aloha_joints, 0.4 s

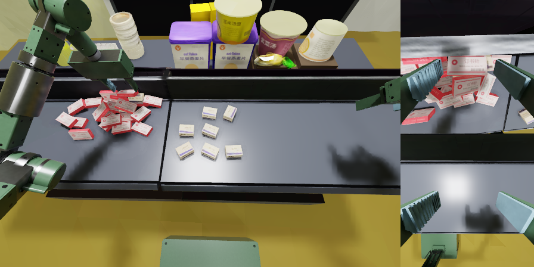R joints 165 -59 -110 -91 49 132 25, 624 -408 191, 37 0 -93, -1 -100 0, 86. L joints -151 -84 120 -65 -32 107 -25, 777 330 89, 17 -6 -98, -3 -100 6, 79. Torso joints 572. Base. Head 14 41. Camera 365 33 520, 46 3 -89, 2 -100 -2
[-2.639, -1.465, 2.097, -1.131, -0.551, 1.869, -0.440, 0.92, 2.885, -1.023, -1.919, -1.596, 0.861, 2.298, 0.429, 1.00, 0.572, 0.000, 0.000, 0.000, 0.246, 0.714]

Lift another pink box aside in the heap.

[-2.631, -1.467, 2.097, -1.122, -0.546, 1.853, -0.437, 0.92, 2.885, -1.023, -1.919, -1.596, 0.861, 2.298, 0.429, 1.00, 0.572, 0.000, 0.000, 0.000, 0.243, 0.712]
